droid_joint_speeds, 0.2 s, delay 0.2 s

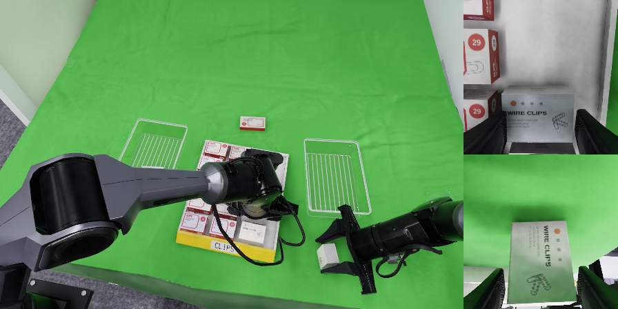R joints -8 107 -33 48 51 26, 192 -203 39, -15 63 -76, -97 -23 1, 54. L joints -55 126 -87 10 50 -61, 267 -51 44, 17 -1 -99, -6 -100 0, 50. Camera 12 -38 689, 51 8 -85, 15 -99 0

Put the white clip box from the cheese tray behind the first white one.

[0.00, 0.00, 0.00, 0.00, 0.00, 0.00, 0.71, 0.00, 0.00, 0.00, 0.00, 0.00, 0.00, 0.37]
